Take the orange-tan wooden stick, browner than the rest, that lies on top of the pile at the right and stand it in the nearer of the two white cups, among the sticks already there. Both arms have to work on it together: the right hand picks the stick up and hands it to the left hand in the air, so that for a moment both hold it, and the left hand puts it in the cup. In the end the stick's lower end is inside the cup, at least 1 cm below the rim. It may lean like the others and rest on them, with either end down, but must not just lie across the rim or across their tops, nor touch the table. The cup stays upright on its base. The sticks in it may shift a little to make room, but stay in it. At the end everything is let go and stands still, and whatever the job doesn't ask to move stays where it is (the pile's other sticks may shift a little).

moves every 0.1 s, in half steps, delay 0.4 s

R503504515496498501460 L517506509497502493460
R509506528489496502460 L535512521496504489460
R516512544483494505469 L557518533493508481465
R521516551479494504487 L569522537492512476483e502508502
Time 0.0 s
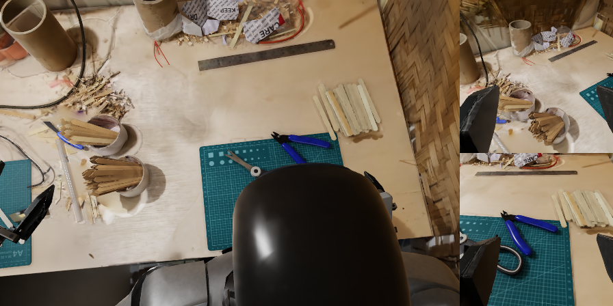C573 R550666287477534591597501524080e568633203 L430625279538525589592497461080e445632217

R523518553475492504500 L574524540491512474493e501508506
R518516534481496503500 L554518526491510480500
R521516532479496502500 L554516528491508480500
R523516543479496502500 L559520533491508480500
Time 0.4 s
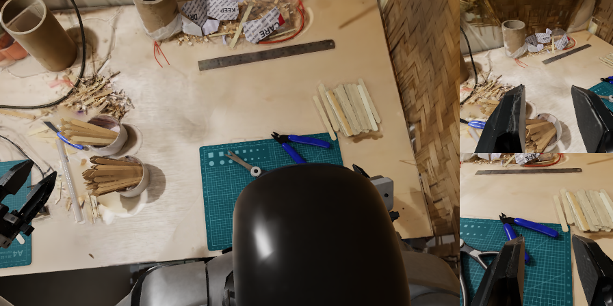C573 R551667295472538588596505528035e572637209 L437628284543524587590488459032e446634218

R527516556477494504500 L574522540492512476500
R526518537481498503500e534506561 L558520527491510480500
R526518537479498502500e534500561 L558522527489510480500
R526516545479496504500 L563524532490510478500
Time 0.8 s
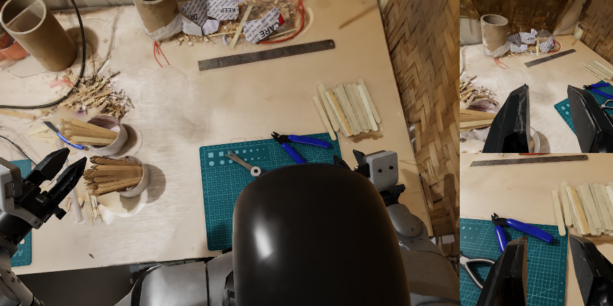C573 R553669302467547582594510532034e578643219 L447631290550523584586475456031e446636220

R528512558479494504500 L574524538491512474500
R527512541483498503500 L560520527491510480500
R527512541483498503500 L560522527489510480500
R528510548483498505500 L565522532489512480500
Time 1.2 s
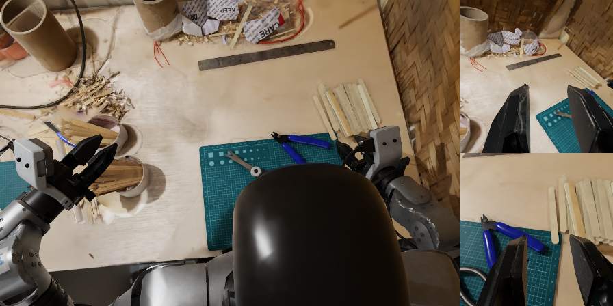C573 R555672310462556574592516535034e583645232 L457634296556520580580463453031e446640225

R530510558481496505500 L577524536490514476500
R523510541483498503500 L560520525491512482500
R519512530487500502500 L560522527491512480500
R516510525492500501500 L564518530491512480500
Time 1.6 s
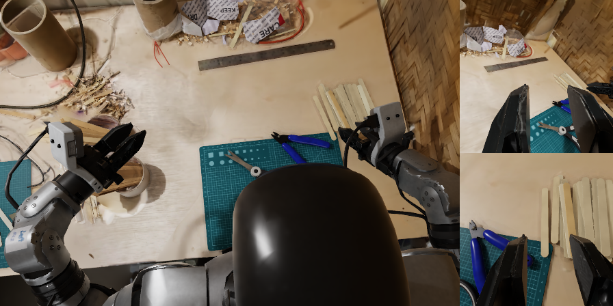C573 R558674318458562566590521537034e586645244 L467637302562516577572451451031e449645232

R515506529 L567518533492512478500
R517504530498502498500 L560516525493512482500e518514526
R514496525 L542510516494508489500e508506512
R511492520 L534504514498506489500
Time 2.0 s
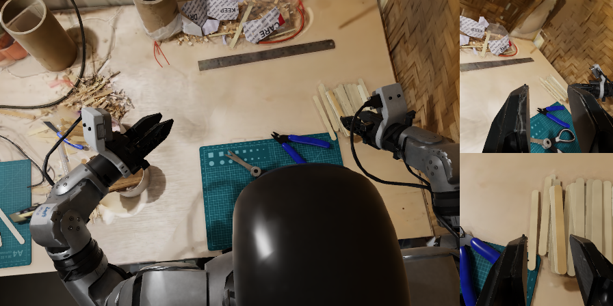C573 R559678323454568558588528537034e587643253 L477641308567511573563440451031e452650238

R511492518 L534498514500508490500
R509490520506502499500 L534498514500508490500
R507488519506502501500 L528500513499506492500
R507486519506504501500 L525500511501504492500
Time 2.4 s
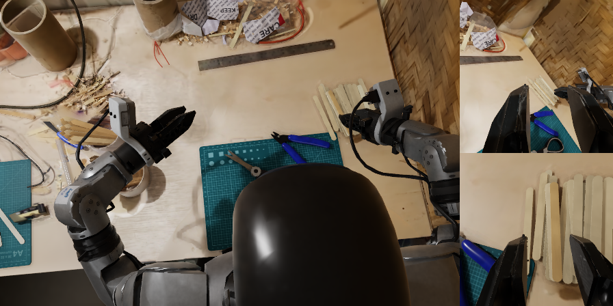C573 R560681324454570555588529537034e586642256 L484644312571510570557433452031e455652242

R507486518506504501500 L523498508501504494500
R507486519506504499500 L523496508503506494500
R509488520506504499500 L523496508503506496500
R509488518506504499500 L519496506503504496500
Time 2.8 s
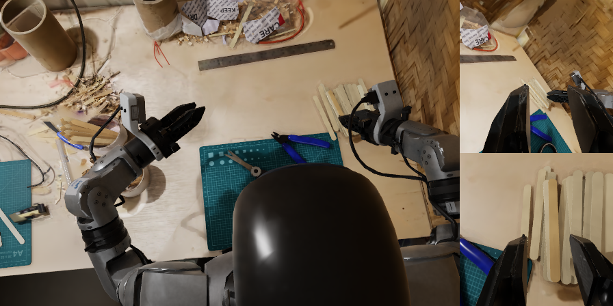C573 R559682324454570555588529537034e586643256 L488645314573507568552429452031e457653244

R509484518506504499500 L518492503503504496500
R507484518506502499500 L515492505503504496500
R507484518506502499500 L514492502503504496500
R509484518506502499500 L514492501
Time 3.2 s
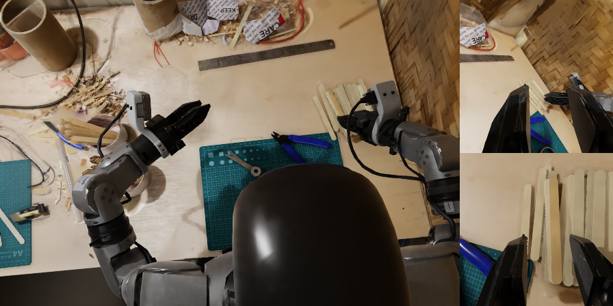C573 R559683325454570555588529537034e586643256 L490646315573506568550428452031e458654245

R508486514506504499500 L512490500504504499500
R508490510 L512490500
R505492507 L510490500
L510490500
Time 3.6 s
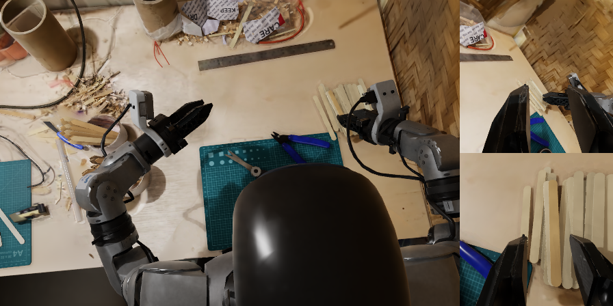C573 R559682326454569556588529537034e586643257 L490646316573505568549427452031e459654246

L508492499
L506492499
L504494499
L502496500
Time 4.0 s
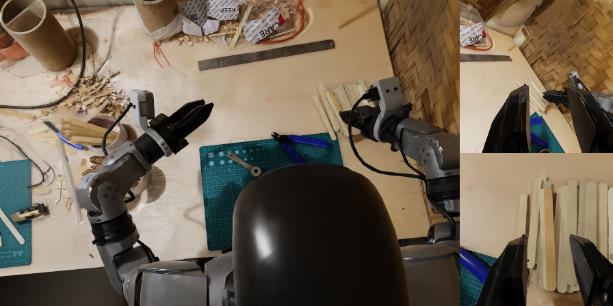C573 R560681327455568558589528536034e586643257 L491646316574505567549427452031e459654246

hold
hold
hold
hold
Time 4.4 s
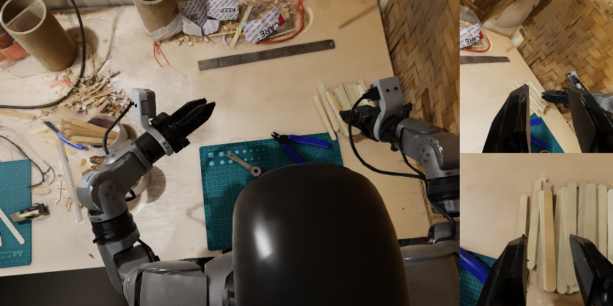C573 R560681327455568558589527536034e586643257 L492645316574504567549428450031e459654246

R496504511498498502480
R491508525498498502480
R489518528498498500490
R490524521
R494520513
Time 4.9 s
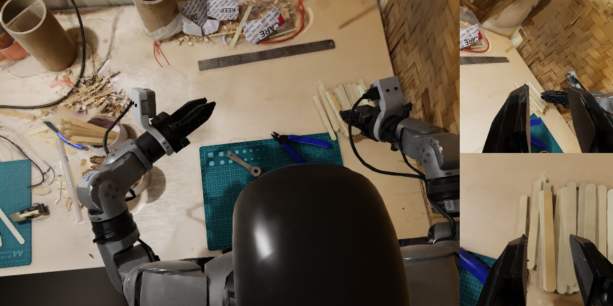C573 R560680328455568558589528537025e585643258 L492645316574504567548428450031e459654246

R494518511
R492516509
R490516508
R493514507
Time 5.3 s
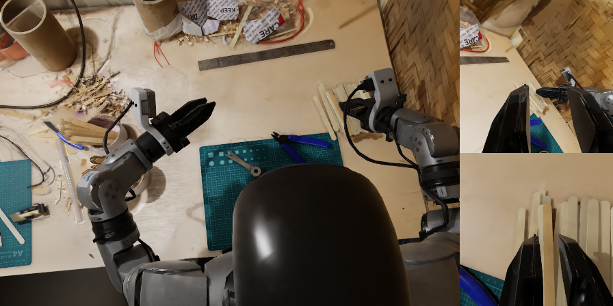C573 R558683332455568558589528537015e583643262 L492645316574504567548428450031e459654246

R493516503
R492518499
R492514499
R496508499
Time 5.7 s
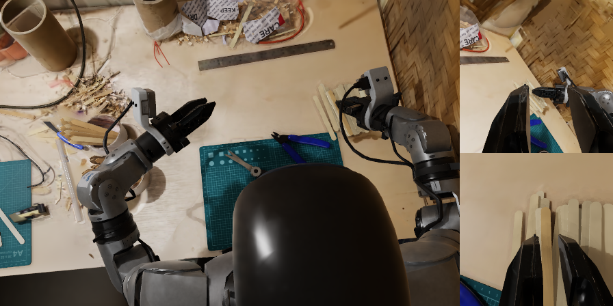C573 R557685334455568558589528537015e582643264 L492645316574504567548428450031e459654246

R498506498
R496504497
R496502499
R496502499
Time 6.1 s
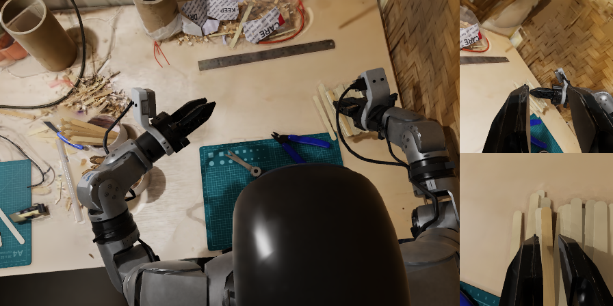C573 R557687334455568558589528536015e581644264 L492645316575504567548428450031e459654246

R496502497
hold
hold
hold
hold
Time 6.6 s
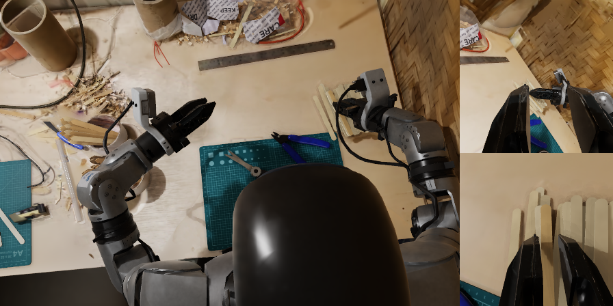C573 R557687334455569557589528537015e581644264 L492645316575504567548428450031e459654246

hold
hold
hold
R502506500
R502508500
R502510500
R500506502
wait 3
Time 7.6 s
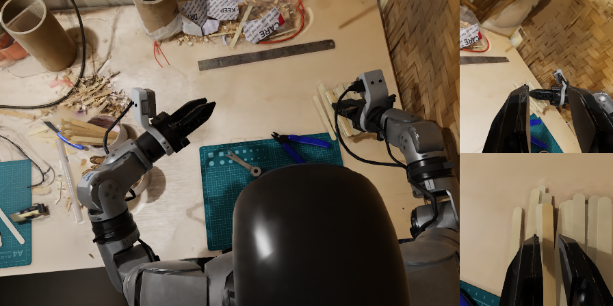C573 R556688334455569557589528537015e581644264 L492645316575504567548428450031e459654246

hold
hold
hold
hold
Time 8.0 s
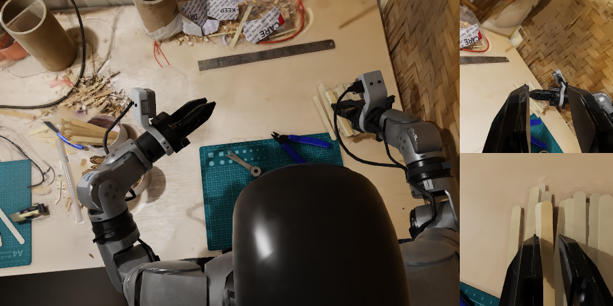C573 R556688334455569557589528537015e580644264 L492645316575504567548428450031e459654246

hold
hold
hold
hold
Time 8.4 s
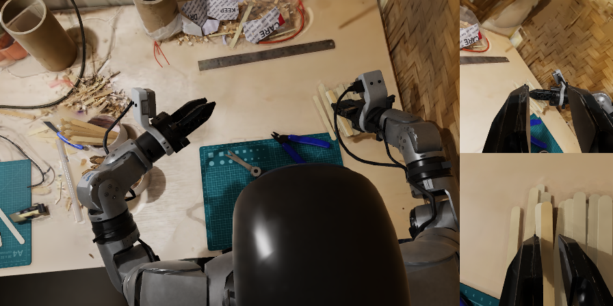C573 R556688334455569557589528537015e580644264 L492645316575504567548428450031e459654246

hold
R500500500500500502492
R500500500500500502493
R502500500
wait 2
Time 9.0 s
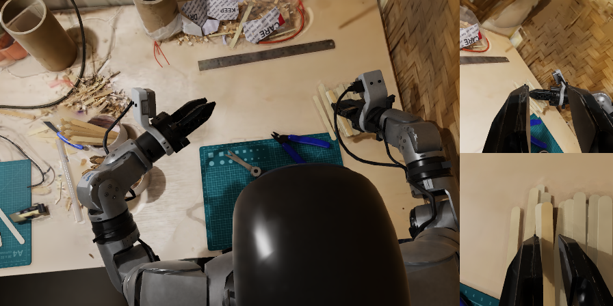C573 R556688334455568557589528537010e580644264 L492645316575504567548428450031e459654246

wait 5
R502490500
R504478501
R504468501
R502464502
R500476500
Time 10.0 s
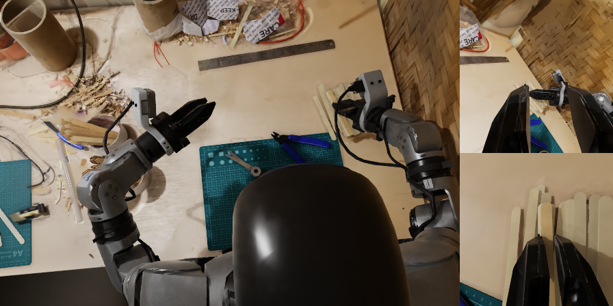C573 R556688334454568557588528537009e581644264 L492645316575504567548428450031e459654246

R500486500
R498492502
R500496502
hold
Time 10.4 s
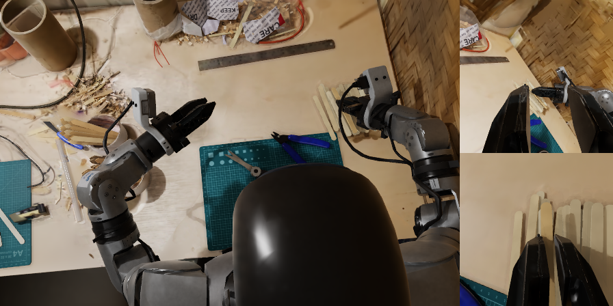C573 R557684334455569557589528537009e582643264 L492645316575504567548428450031e459654246

hold
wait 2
R488492498504498499500
R479488494510496500500
R454478486520490502500
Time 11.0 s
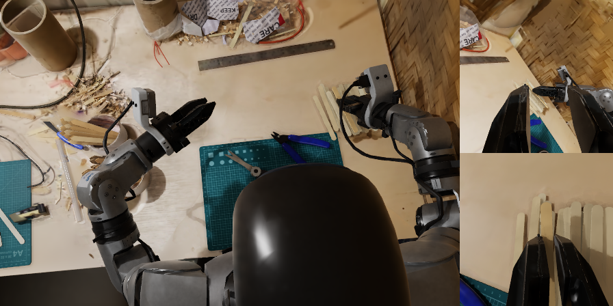C573 R557683334454569557588528537009e582643264 L492645316575504567548428450031e459654246

R435470480526486503500
R447472488522488502500
R445470488522488500500
R436474482526486501500
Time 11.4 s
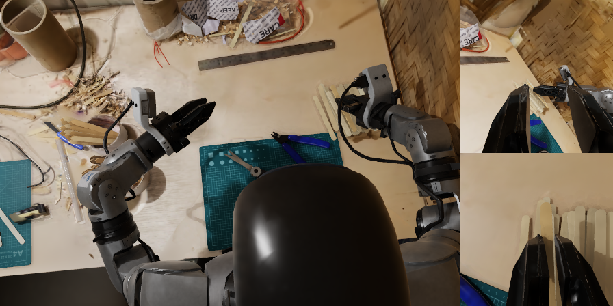C573 R554682333454566559588526540009e582644262 L492645316575504567548428450031e459654246

R435474480526484501500
R432470482529484499500
R429468479531484499500
R433472478526486501500
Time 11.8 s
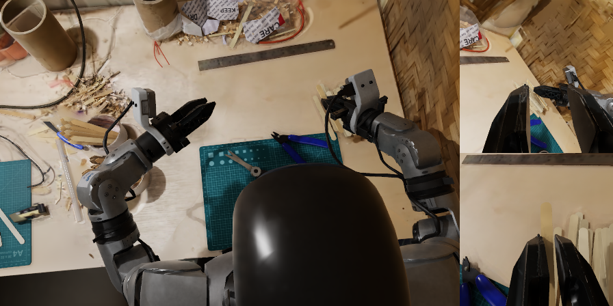C573 R544676330448556564584521550009e581646258 L492645316575504567548428450031e459654246

R431470477528484501500
R427468475530484501500
R431470475528484501500
R431466475528484501500
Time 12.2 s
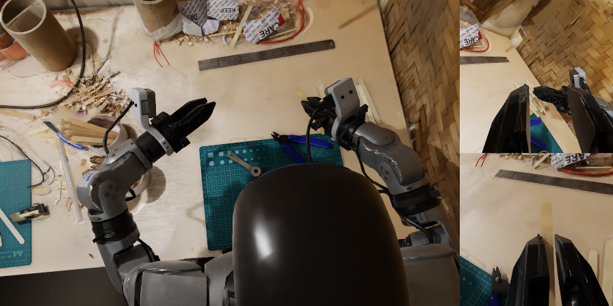C573 R533670328442544568579512560009e579649254 L492645316575504567548428450031e459654246

R428464473528482501500
R431466475526484501500
R426456472532482502500
R416446471538480501500
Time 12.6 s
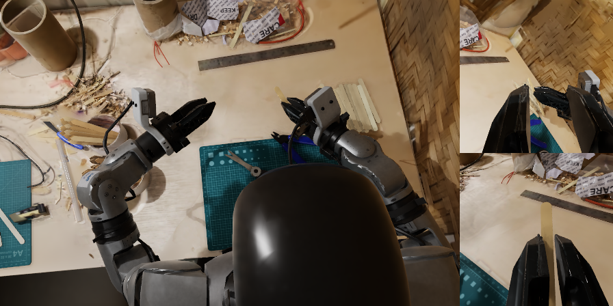C573 R523665325436532569574502568009e576651253 L492645316575504567548428450031e459654246

R410440467540478501500
R415444466536478502500
R432458469528482503500
R448470474520486502500
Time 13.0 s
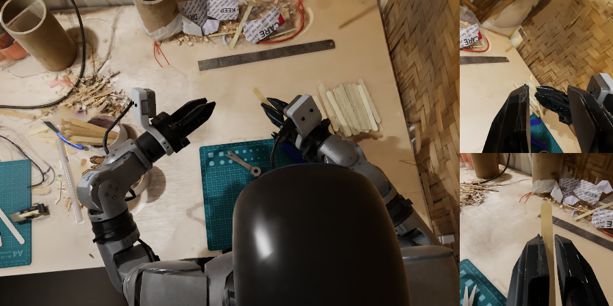C573 R511657321429519567567489574009e573652254 L492645316575504567548428450031e459654246

R468486484512492500500
R482494489506496501500
R489500492
R489500492
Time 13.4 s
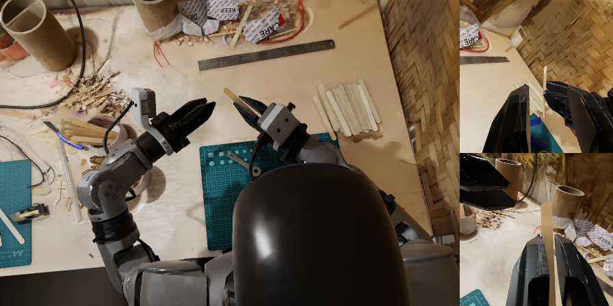C573 R500649318422507562559475577009e570653257 L492645316575504567548428450031e459654246

R490500490
R490500490
R493500493
R495500495
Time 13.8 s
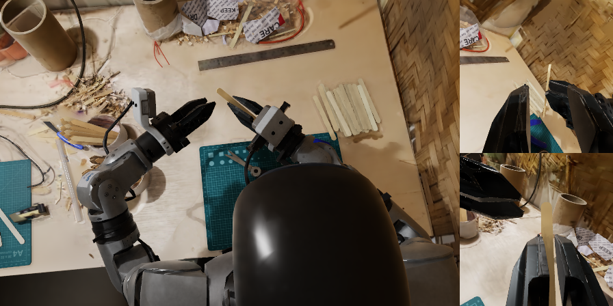C573 R499648318422505562558473577009e569653258 L492645316575504567548428450031e459654246

R496500497
R498500498
hold
hold
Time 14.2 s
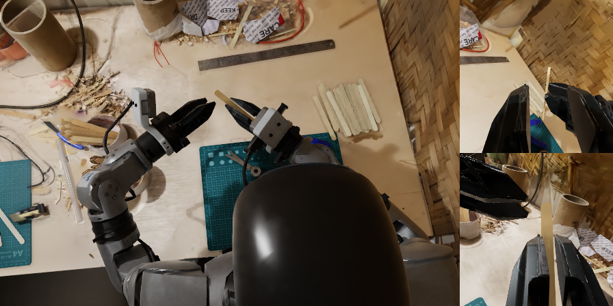C573 R498648317421505561558473577009e569653257 L492645316575504567548428450031e459654246

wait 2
L509500504
L517500509502502498500
L515500507
L513502508502502500486
L513500508502502498486
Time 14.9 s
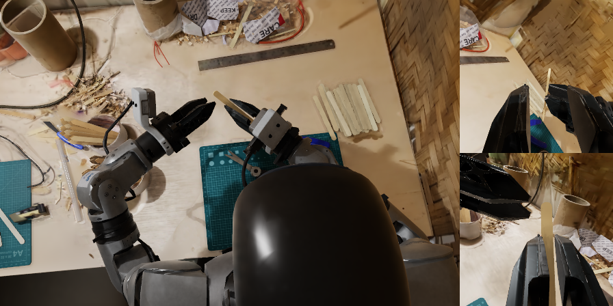C573 R497648316421505561558473577009e569653257 L492645316575504567548428450031e459654247

L516500511502502498492
L513500508
L511500508
L511502508
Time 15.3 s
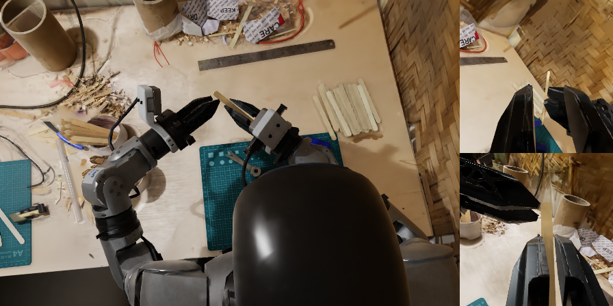C573 R497648316421505561558473577009e569653257 L494645317576503565547428449018e460655248

L510502510
L507502507500498500483
L505500505500498500483
L504500503500498500495
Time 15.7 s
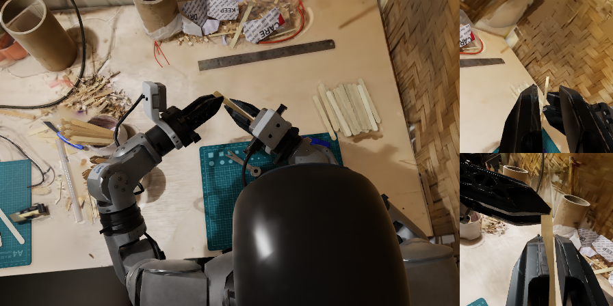C573 R497648316421505561558473577009e569653257 L496645318576502565547429448017e461655249

hold
hold
hold
hold
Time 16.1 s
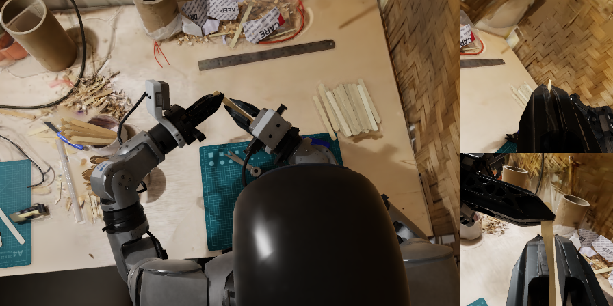C573 R498648316421505561558473577009e569653257 L497645319576503565547428448002e462655250

hold
hold
hold
R500496498500500500526
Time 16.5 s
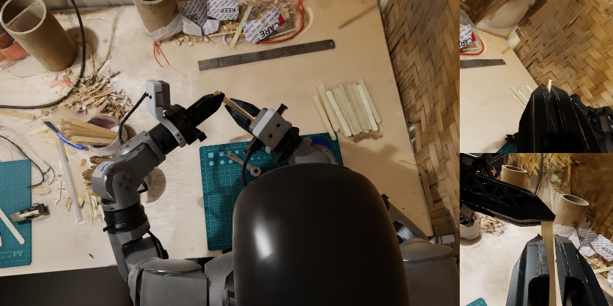C573 R498648317421505562558473577009e569653257 L497645319575503566547428449002e462655250

R503494496500500500526
R512478490500502500515 L492500499
R523468484 L487500496500496500500
R534456480 L460504485499486504500
